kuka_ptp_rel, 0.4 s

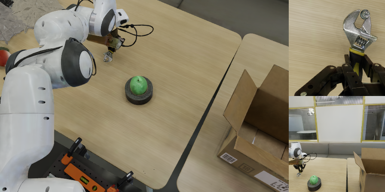R joints 34 68 -14 -65 17 132 3, 683 321 59, 1 1 -100, -24 97 0, 28. Camera 86 -244 1089, 39 25 -88, 54 -84 0

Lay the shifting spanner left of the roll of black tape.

PTP_REL {A1 0.14, A2 -0.14, A3 -0.17, A4 -0.22, A5 0.24, A6 0.01, A7 -0.11}
GRIP(0.0)
